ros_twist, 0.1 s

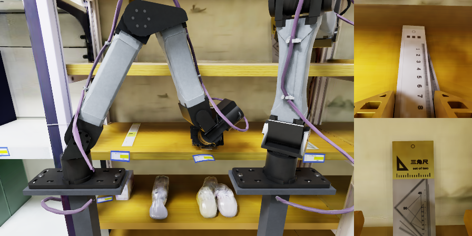R 383 -415 370, 99 -1 12, -1 -100 -1, 92. L 261 -90 17, 90 -2 -44, -1 -100 2, 34. Camera -413 2 293, 96 0 -29, 0 -100 0

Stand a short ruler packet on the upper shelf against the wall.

right_twist: {linear: {x: 0.000, y: 0.000, z: 0.000}, angular: {x: 0.00, y: 0.00, z: 0.00}}
right_gripper: {position: 0.093}
left_twist: {linear: {x: 0.001, y: 0.003, z: 0.003}, angular: {x: -0.03, y: -0.02, z: 0.02}}
left_gripper: {position: 0.029}
